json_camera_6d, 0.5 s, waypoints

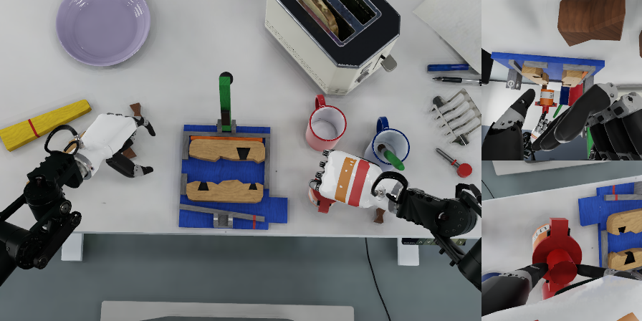R 161 45 1155, -23 19 96, -96 -21 -18, 26, tips -50 107 195, -57 155 213, -54 106 159, -75 108 152, -95 111 146. L -174 -19 1224, 81 22 55, 5 -95 31, 64, tips 33 96 188, 36 189 197, 42 129 142, 58 138 132, 77 145 123. Camera 1260, 0 -22 -97
{"right": {"position": [0.161, 0.045, 1.155], "rotation": [-0.167, 0.959, -0.231, -0.960, -0.212, -0.185], "gripper": 0.026, "thumb": [-0.050, 0.107, 0.195], "index": [-0.057, 0.155, 0.213], "middle": [-0.054, 0.106, 0.159], "ring": [-0.075, 0.108, 0.152], "little": [-0.095, 0.111, 0.146]}, "left": {"position": [-0.174, -0.019, 1.224], "rotation": [-0.587, 0.222, 0.778, 0.046, -0.951, 0.307], "gripper": 0.064, "thumb": [0.033, 0.096, 0.188], "index": [0.036, 0.189, 0.197], "middle": [0.042, 0.129, 0.142], "ring": [0.058, 0.138, 0.132], "little": [0.077, 0.145, 0.123]}}

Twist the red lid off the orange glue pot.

{"right": {"position": [0.037, 0.035, 1.122], "rotation": [-0.216, 0.950, -0.224, -0.949, -0.258, -0.182], "gripper": 0.000, "thumb": [-0.050, 0.107, 0.195], "index": [-0.057, 0.155, 0.213], "middle": [-0.054, 0.106, 0.159], "ring": [-0.075, 0.108, 0.152], "little": [-0.095, 0.111, 0.146]}, "left": {"position": [-0.227, 0.058, 1.227], "rotation": [-0.477, 0.234, 0.847, -0.245, -0.961, 0.128], "gripper": 0.070, "thumb": [0.033, 0.096, 0.189], "index": [0.036, 0.188, 0.197], "middle": [0.042, 0.129, 0.142], "ring": [0.058, 0.138, 0.132], "little": [0.077, 0.145, 0.123]}}
